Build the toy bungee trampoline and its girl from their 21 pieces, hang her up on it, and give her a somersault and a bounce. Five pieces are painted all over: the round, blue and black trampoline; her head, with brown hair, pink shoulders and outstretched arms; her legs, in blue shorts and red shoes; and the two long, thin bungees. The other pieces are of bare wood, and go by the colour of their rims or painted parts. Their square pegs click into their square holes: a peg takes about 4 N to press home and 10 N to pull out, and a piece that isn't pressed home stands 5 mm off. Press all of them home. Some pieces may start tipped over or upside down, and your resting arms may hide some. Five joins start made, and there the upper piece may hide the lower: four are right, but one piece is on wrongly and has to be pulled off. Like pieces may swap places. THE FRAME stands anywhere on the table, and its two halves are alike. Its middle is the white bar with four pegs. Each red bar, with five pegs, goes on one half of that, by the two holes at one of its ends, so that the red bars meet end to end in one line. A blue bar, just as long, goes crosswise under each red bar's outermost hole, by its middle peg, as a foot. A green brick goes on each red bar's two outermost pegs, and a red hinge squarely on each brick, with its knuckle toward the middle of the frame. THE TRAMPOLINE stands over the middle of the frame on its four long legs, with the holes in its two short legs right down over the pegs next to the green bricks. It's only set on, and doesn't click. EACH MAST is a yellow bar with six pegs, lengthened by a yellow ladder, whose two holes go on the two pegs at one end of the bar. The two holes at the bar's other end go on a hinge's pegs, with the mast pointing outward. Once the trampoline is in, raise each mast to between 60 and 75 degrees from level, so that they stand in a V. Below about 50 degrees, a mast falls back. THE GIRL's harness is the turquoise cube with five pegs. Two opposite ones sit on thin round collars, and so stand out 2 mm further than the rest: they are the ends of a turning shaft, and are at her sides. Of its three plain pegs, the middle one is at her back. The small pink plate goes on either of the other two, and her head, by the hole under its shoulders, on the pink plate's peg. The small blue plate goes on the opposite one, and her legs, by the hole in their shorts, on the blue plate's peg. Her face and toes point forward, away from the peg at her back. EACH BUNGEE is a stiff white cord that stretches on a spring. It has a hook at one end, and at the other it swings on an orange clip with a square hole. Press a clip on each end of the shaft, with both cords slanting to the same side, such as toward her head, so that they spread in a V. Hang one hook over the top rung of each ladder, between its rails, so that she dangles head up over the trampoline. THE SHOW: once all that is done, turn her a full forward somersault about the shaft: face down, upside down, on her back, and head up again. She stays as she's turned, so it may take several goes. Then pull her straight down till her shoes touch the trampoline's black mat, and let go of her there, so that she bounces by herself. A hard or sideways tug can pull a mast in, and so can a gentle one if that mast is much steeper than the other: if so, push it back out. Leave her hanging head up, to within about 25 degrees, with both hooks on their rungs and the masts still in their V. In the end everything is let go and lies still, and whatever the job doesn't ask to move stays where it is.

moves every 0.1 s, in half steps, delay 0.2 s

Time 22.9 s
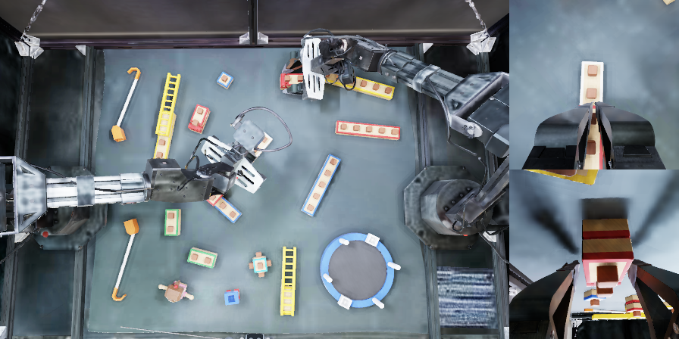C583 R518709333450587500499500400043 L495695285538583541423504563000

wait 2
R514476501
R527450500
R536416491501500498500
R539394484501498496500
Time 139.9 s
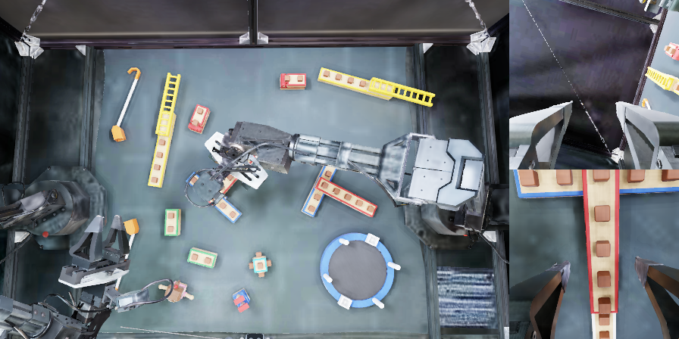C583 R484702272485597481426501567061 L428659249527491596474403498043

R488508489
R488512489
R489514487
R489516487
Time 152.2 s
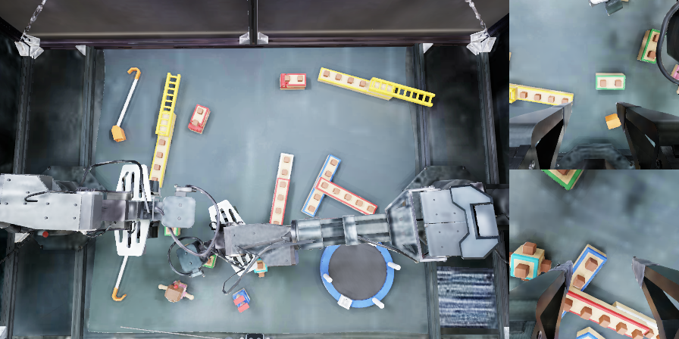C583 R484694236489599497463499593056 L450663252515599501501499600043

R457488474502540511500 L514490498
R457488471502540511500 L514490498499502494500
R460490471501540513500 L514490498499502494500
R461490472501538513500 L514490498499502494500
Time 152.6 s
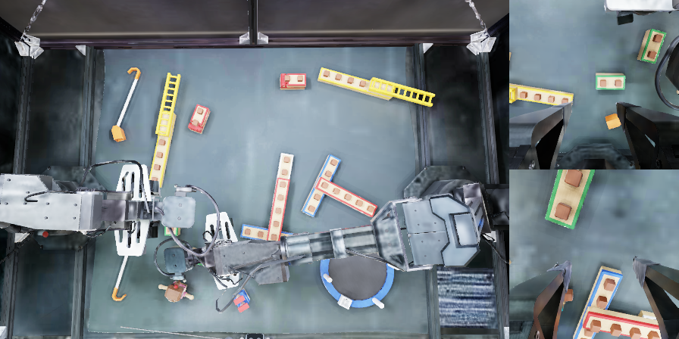C583 R477695231485599502488497599058 L450663252515599501501499600043

R463490476501534513500 L510494500
R469488482501526513500 L506498499
R474490488500520510500
R476492492500516510500
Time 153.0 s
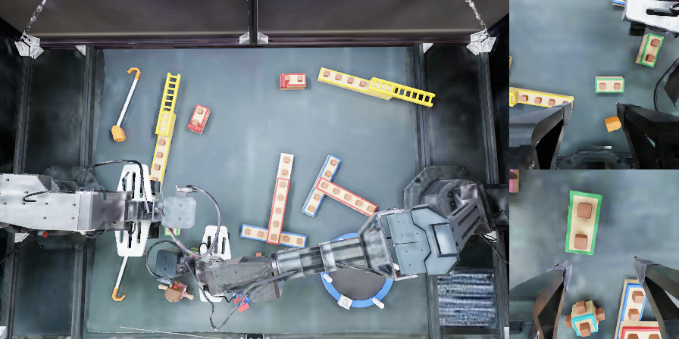C583 R472697226482598505511497599058 L451662252517599500502499600043

R479492495500512510500
R479492495500512510500
R478490494499512509500
R479490495499512509500
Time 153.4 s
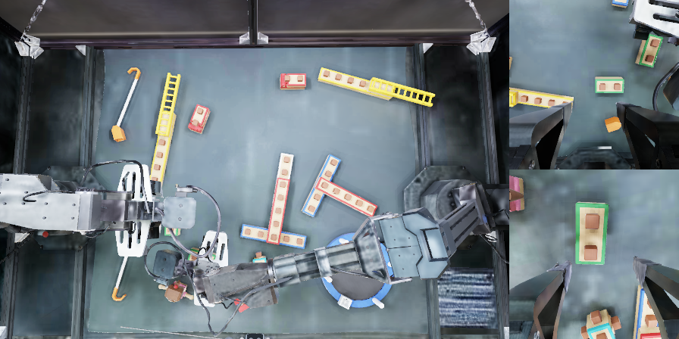C583 R470699224480598507520497598058 L452662252517599500502499600043

R481490496499510509500
R483484500501506508500
R486480502501504508500
R489478502500502507500
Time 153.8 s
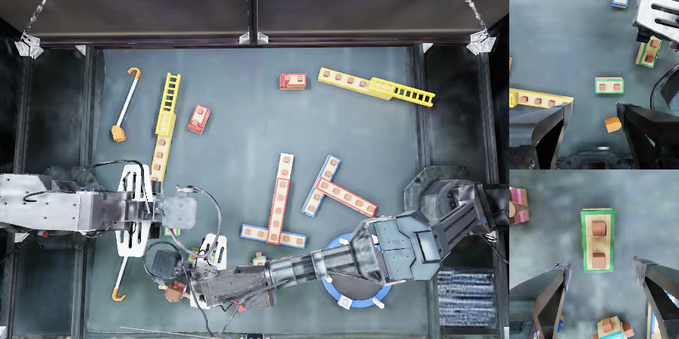C583 R468700222479598507526498597058 L452662252517599500502499600043

R490480503501502506500
R490480503501502506500
R490478503500502507500
R490480503500502507500
R490480503501502506500
R492480504
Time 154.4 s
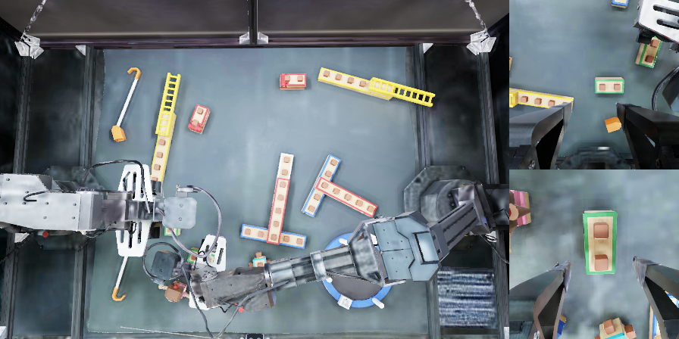C583 R468700222478597508526498597058 L452662252517599500502500600043

R492480504
R490480503501502506500
R490478503500502507500
R490480503500502507500
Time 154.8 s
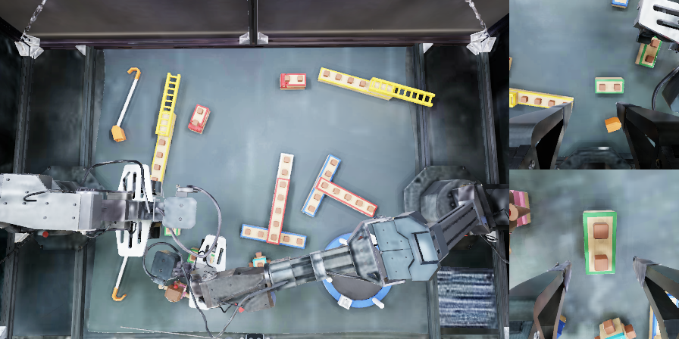C583 R468700222479597508526498597058 L452662252517599500502500600043

R490478503500502507500
R493480503
R495480504
R495480504
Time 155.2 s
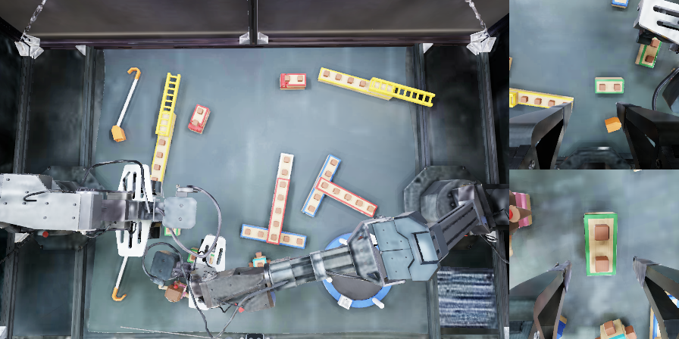C583 R467700222478597508526498597058 L452662252517599500502500600043

R495480504
R495478504
R492478504
R492478504
R492476504
R492476504
R492476504
R493478503
R493478503
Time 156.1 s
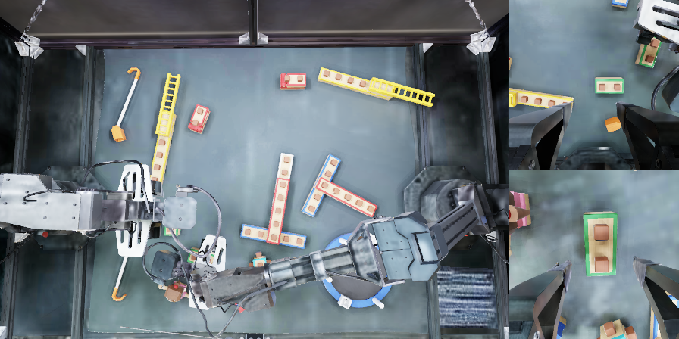C583 R468701222478597508526498596058 L452662252517599500502500600043

R496480502
R496480502
R496482502
R490498503
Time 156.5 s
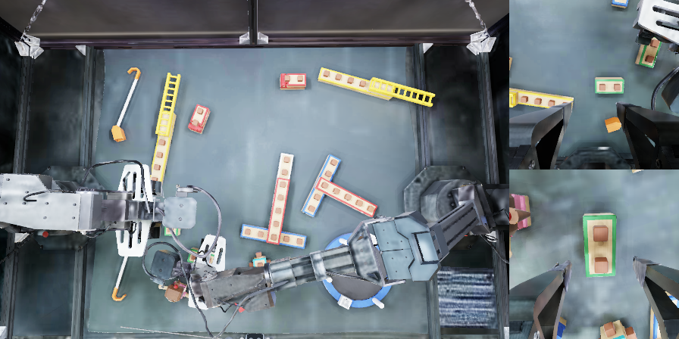C583 R467700222477597508527498596058 L452662252517599500502500600043

R488512503
R486520502
R486528505
R488530506
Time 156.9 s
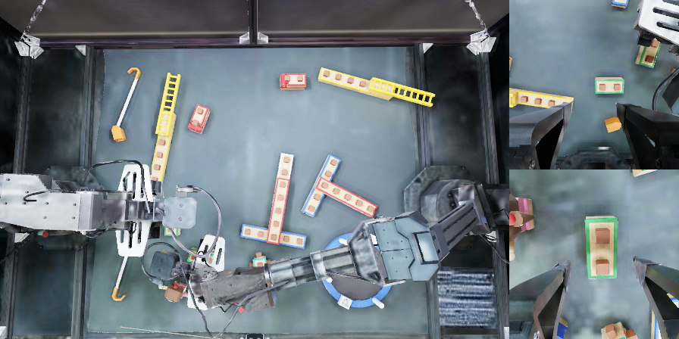C583 R466701222476597508526499596058 L452662252517599500502500600043

R490526507
R491522506
R491520509
R491520509
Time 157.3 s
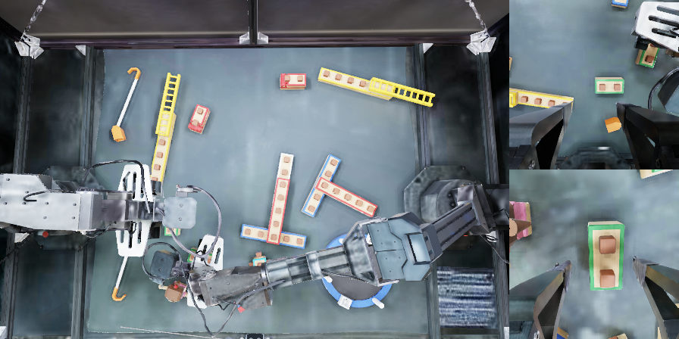C583 R465704221476597508526499597058 L452662252517599500502500600043

R490520510
R493516510
R495508511
R495506511
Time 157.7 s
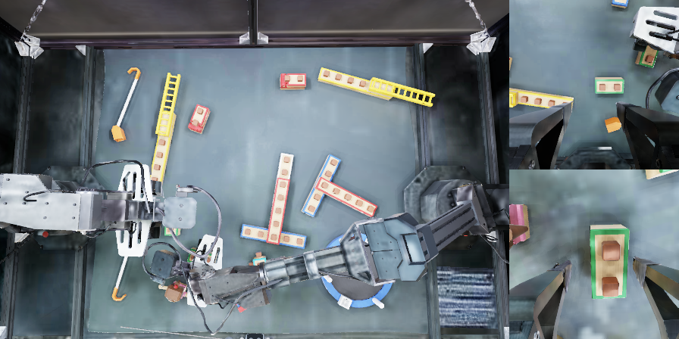C583 R465707221476597508526499597058 L452662252517599500502500600043

R495506511
R495506511
R496506512
R496506512
R496506509
R497506510
R497506510
R497506510
R497506510
R497506510
R496506509
R498504506
R498500506
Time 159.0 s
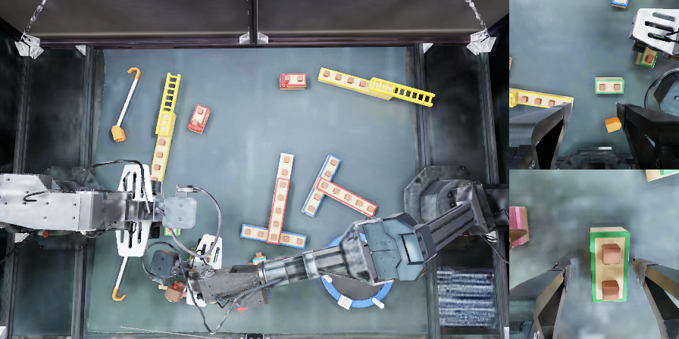C583 R464708221475597508526499597058 L452662252517599500502500600043

R499500502
hold
R499500502500498500460
R499500502500498500460
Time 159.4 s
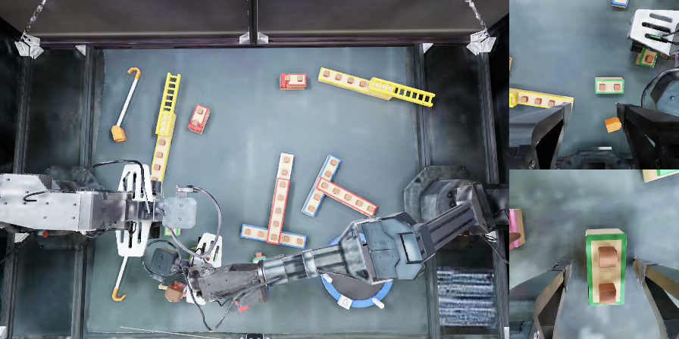C583 R464708222476597508527499596058 L452662252517599500502500600043

R499500502500500500460
R499500502500500500470
R499500502500500500470
R499500502500500500470
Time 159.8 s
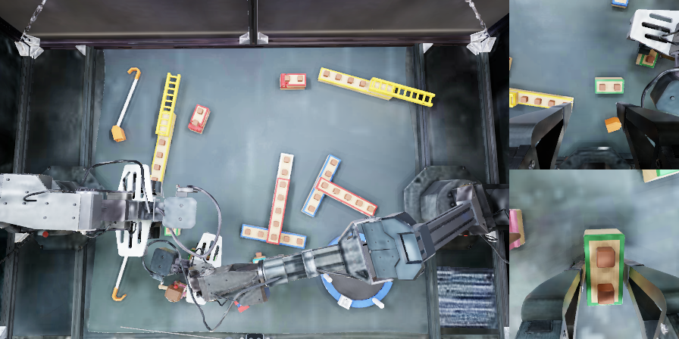C583 R464708222476597508527499596030 L452662252517599500502500600043

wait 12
R512472501498510499490
R520444507497520498490
R530434510497532498490
R533432512496538499490
R539444514496540499490
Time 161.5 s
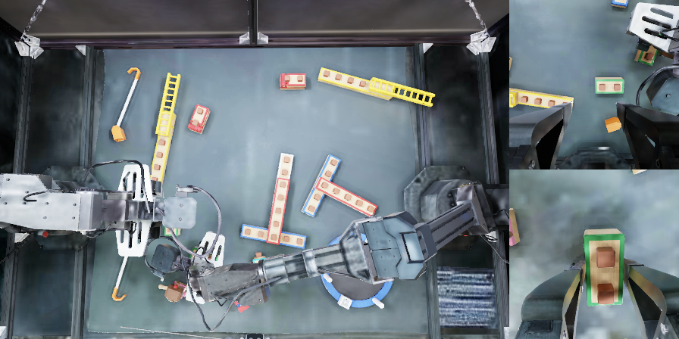C583 R466706223479597509535499594030 L452662252517599500502500600043

R542454513497540498490
R544456515498540499490
R544460517500538497490
R546464519500538497490
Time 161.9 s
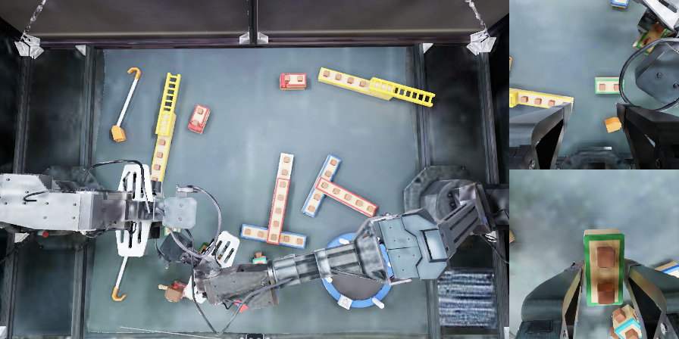C583 R472699226483598512558500582030 L452662252517599500502500600043

R547466517500540497490
R547468517501540498490
R549470518503540500490
R549472518503540500490
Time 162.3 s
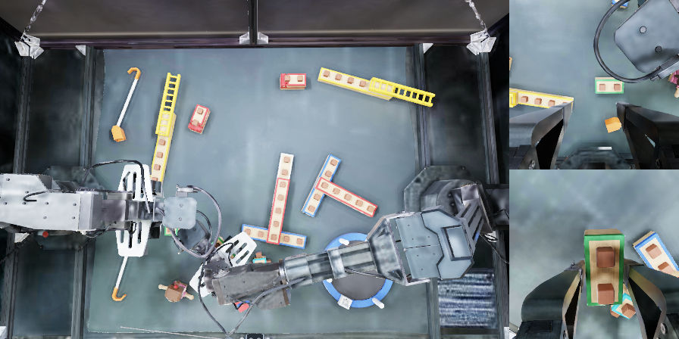C583 R479695228488598514574500567030 L452662252517599500502500600043

R551474518503540500490
R551478518503540500490
R551480518503538500490
R553482519506538499490
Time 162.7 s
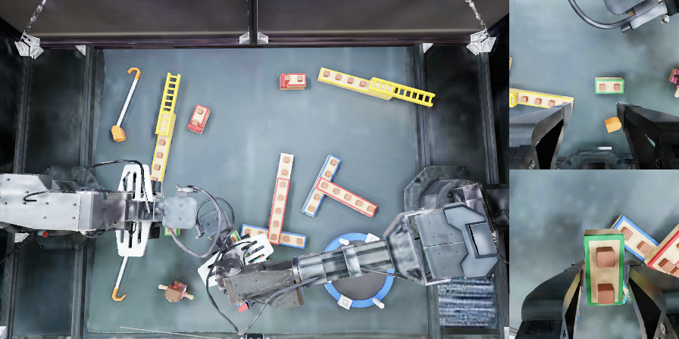C583 R487691232493598518591499542030 L452662252517599500502500600043

R555484520506540499490
R555486520506540499490
R555490520507538500490
R555494520507538500490
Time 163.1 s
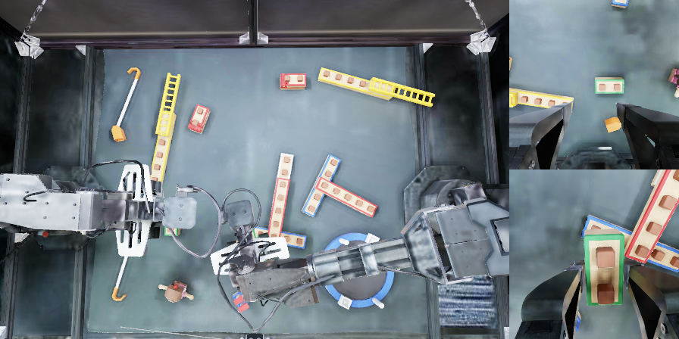C583 R495689235498598521599499517030 L452662252517599500502500600043

R550498516507534500490
R541498512506524499490
R531506508506516499490
R527514507504510498490
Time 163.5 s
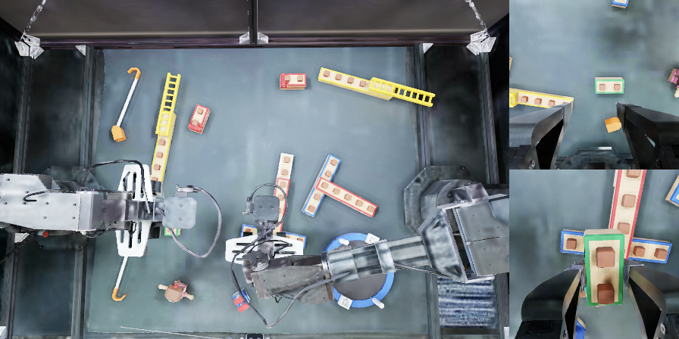C583 R503689238502597523600500494030 L452662252517599500502500600043

R522516504504508498490
R519512504504508498490
R519512504504506498490
R518514503503506500490
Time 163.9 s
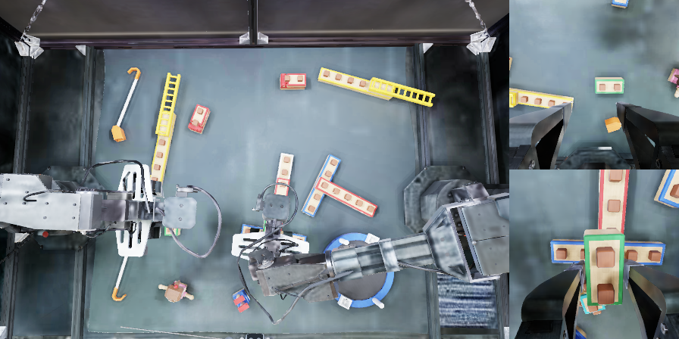C583 R506691239504597525599500486030 L452662252517599500502500600043

R518514503503506500490
R515508503
R513504502
R510500503
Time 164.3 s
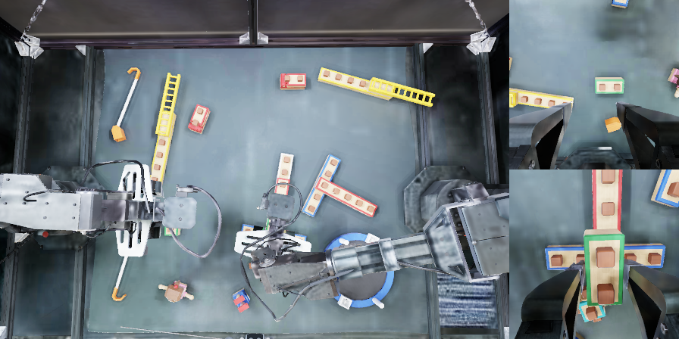C583 R507693239505597525598500482030 L452662252517599500502500600043

R509500501
R509498501
R509498501
R509498501
R509498501
R509498501
R508500499
R507500497
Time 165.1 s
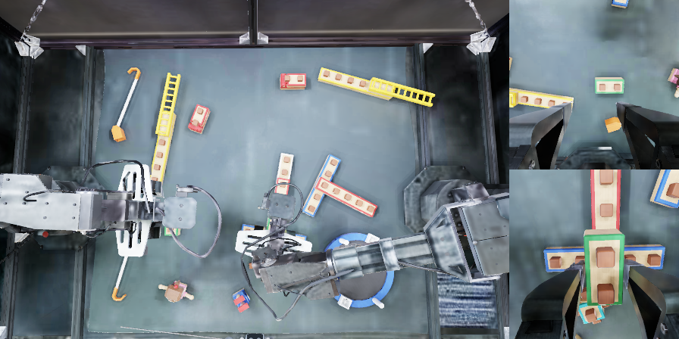C583 R508694240505597526598500481030 L452662252517599500502500600043

R506500499
hold
hold
hold
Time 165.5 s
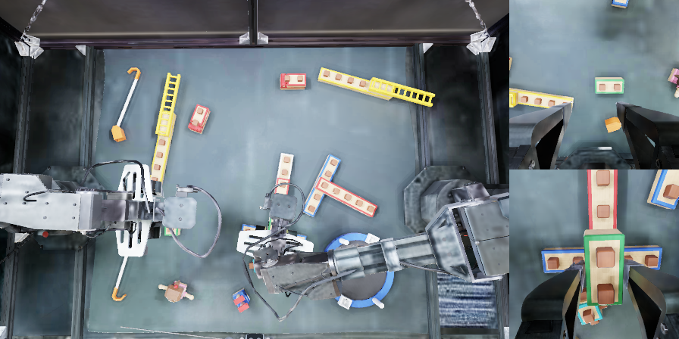C583 R508693240505596526598500481030 L452662252517599500502500600043

hold
R504506501
R506510499501502498490
R506514499
R504514498
R501516498
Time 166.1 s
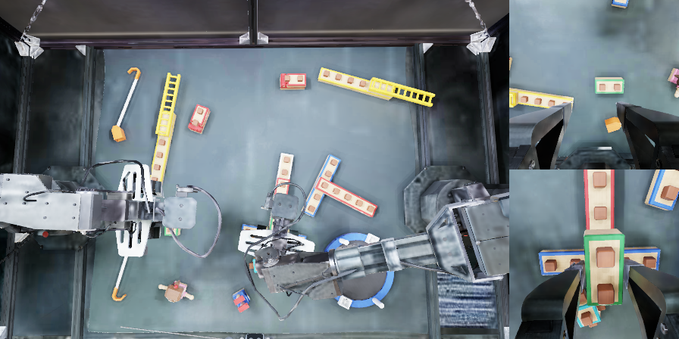C583 R509694240506596526598500481030 L452662252517599500502500600043

R500514497
R501516498
R502516497
R502516497
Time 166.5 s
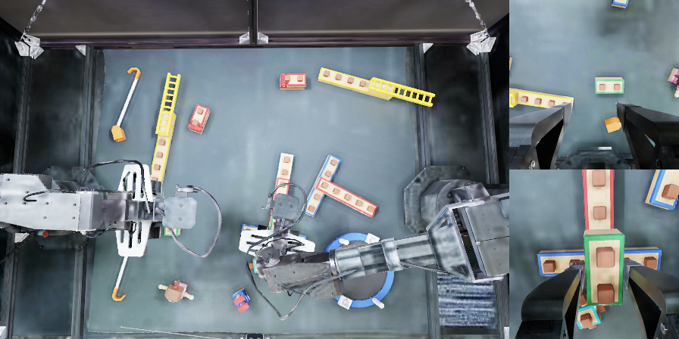C583 R509695240505596526598500480030 L452662252517599500502500600043

R501516498
R502518497
R504518498
R504520498
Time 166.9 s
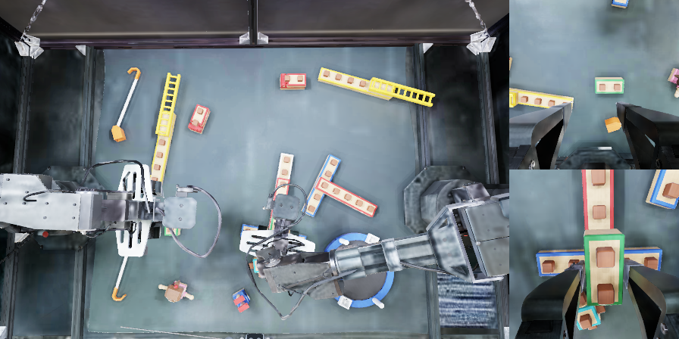C583 R509696239505596526598501480030 L452662252517599500502500600043

R505520496498500496490
R502520497
R502522497
R504522498
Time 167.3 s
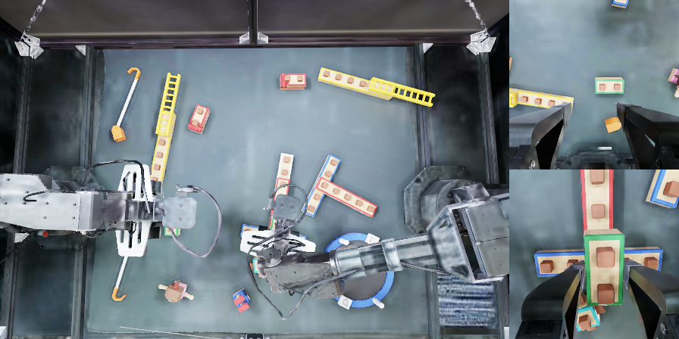C583 R510696239505596526598501480030 L452662252517599500502500600043

R504522498
R506522499499502494490
R505522496499502494490
R507524497499502494490
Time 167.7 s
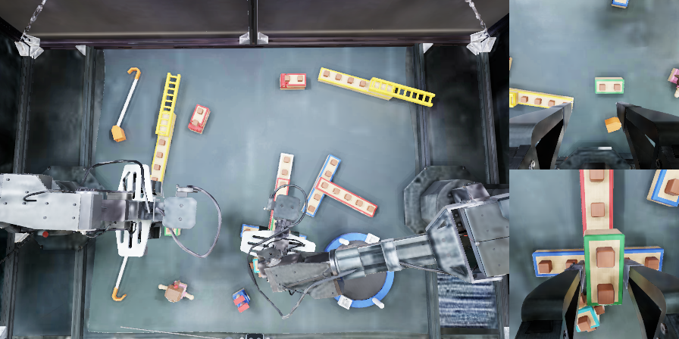C583 R510697239505597525598500480030 L452662252517599500502500600043

R500500500500500500490
R500500500
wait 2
R498506503501500498490
R494508508504500498490
R493506507
R492510504
R492512504
R495510504501500496490
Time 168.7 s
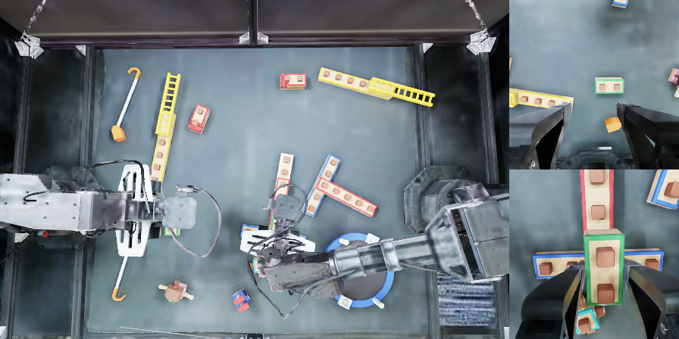C583 R510697239505596526598500481030 L452662252517599500502500600043

R496512505500502493490
R502510501499502494490
R505508496496500495490
R510508493495500496490
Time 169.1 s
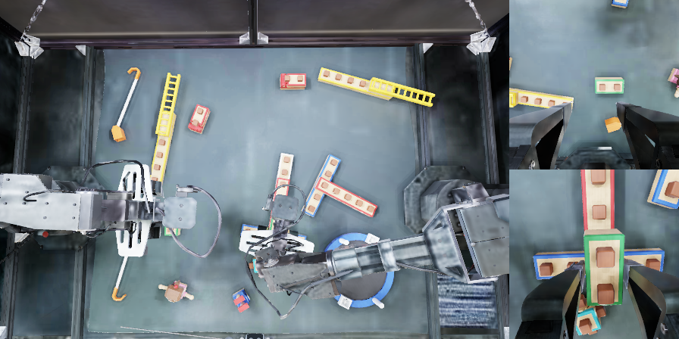C583 R510698239506596527598499480030 L452662252517599500502500600043

R509508494
R510508490
R508508486495498496490
R505508486
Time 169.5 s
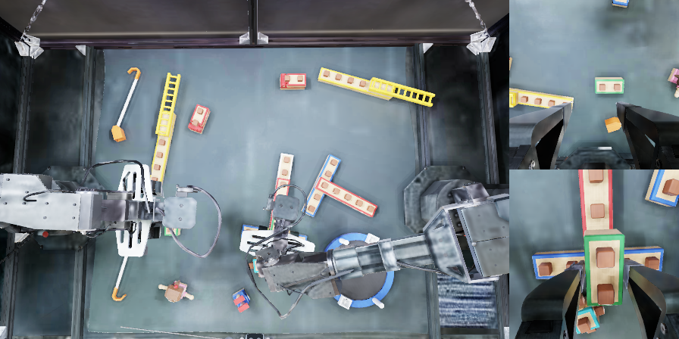C583 R510698239506597525598499480030 L452662252517599500502500600043

R498510489498498499490
R491510491
R491512491
R491510496502498501490
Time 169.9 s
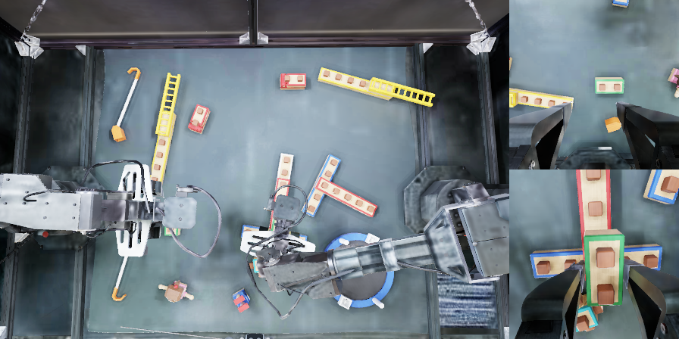C583 R510698238507597524598498479030 L452662252517599500502500600043

R489510505
R489508509503498500490
R491508513504500498490
R491508519505502496490
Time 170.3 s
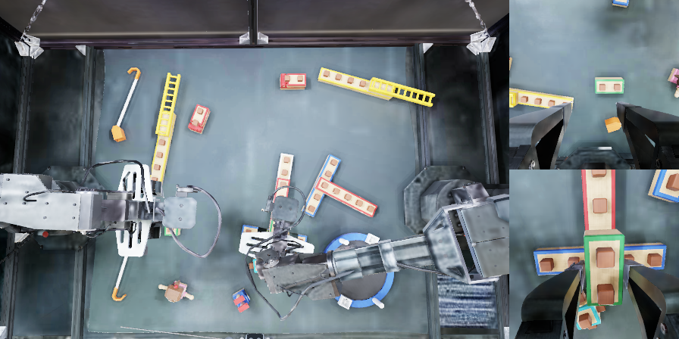C583 R509698238505597525598500480030 L452662252517599500502500600043

R494510515
R501508513
R507508510501500496490
R509506509
